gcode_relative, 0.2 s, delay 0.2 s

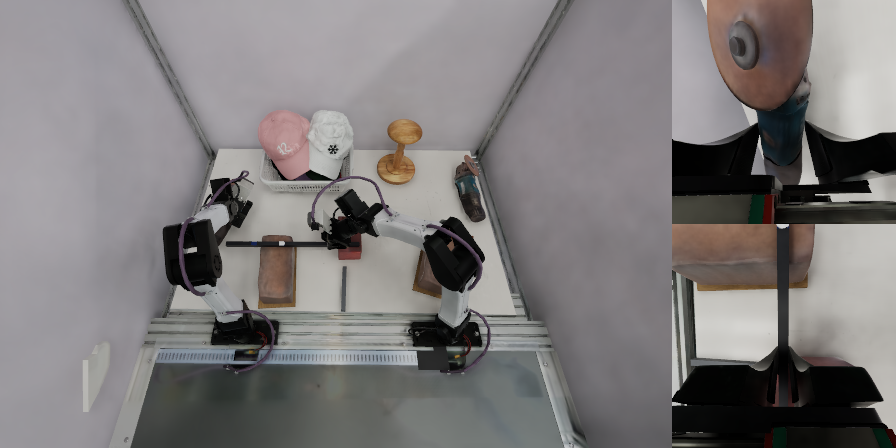R 269 52 77, -3 71 -71, 100 4 0, 14. L 400 425 52, 59 24 -77, -26 -85 -46, 67. Camera -178 15 964, 51 2 -86, 1 -100 -1

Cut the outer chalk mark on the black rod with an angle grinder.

T1 G91 G1 X0.0 Y0.0 Z0.0 A0.0 B0.0 C0.0 S0.0
T2 G91 G1 X-22.6 Y-12.4 Z-18.0 A-4.2 B5.6 C-1.0 S26.4
